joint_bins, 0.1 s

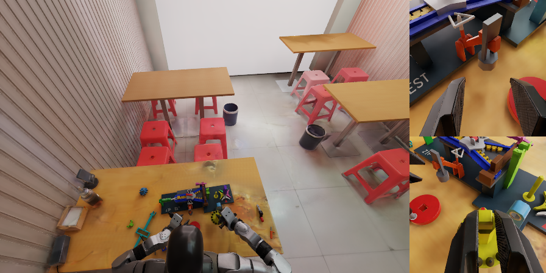R joints 21 -80 -8 -43 67 16 7, 235 -126 125, 65 60 -47, 68 -73 -1, 13. L joints -17 65 -40 -42 -60 24 22, 248 54 65, 67 -55 -50, -63 -77 0, 41. Camera -74 -67 1085, 67 -2 -74, -6 -100 -3

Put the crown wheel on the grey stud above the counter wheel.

110 128 136 124 146 132 102 0 128 128 128 128 128 128 128 126
